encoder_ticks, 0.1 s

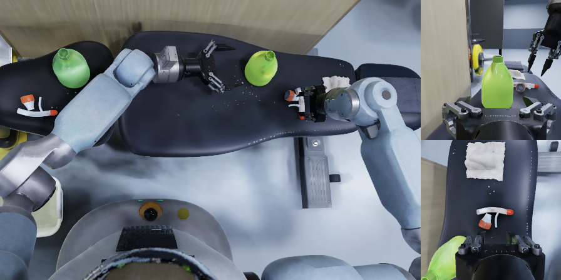R joints -60 19 27 108 163 13 74, 417 -411 75, 27 7 -96, -96 -7 -28, 42. L joints 21 -83 20 -59 -23 0 43, 526 -249 65, 15 -97 -21, -99 -15 0, 104. Camera 140 0 986, 19 -17 -97, -3 -99 16
1367,2260,2350,3279,3908,2195,2893,42,2290,1101,2279,1375,1789,2045,2534,104

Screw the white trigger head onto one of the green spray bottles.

1436,2291,2312,3251,3898,2232,2925,41,2290,1101,2279,1375,1789,2045,2534,104
